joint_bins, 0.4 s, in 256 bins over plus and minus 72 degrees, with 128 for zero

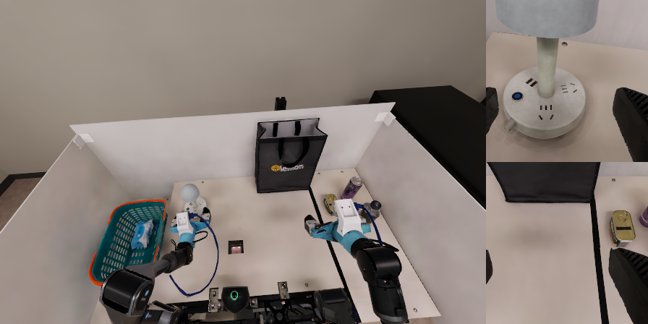R joints 0 41 -66 -1 72 0, 201 -283 316, 75 0 -66, 2 -100 2, 92. L joints -22 88 -22 -28 -44 7, 380 219 100, 94 -2 -35, 2 -99 10, 92. Camera -79 -7 931, 67 -2 -74, -7 -100 -3

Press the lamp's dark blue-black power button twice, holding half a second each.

128 128 128 128 128 128 255 128 128 128 128 128 128 255
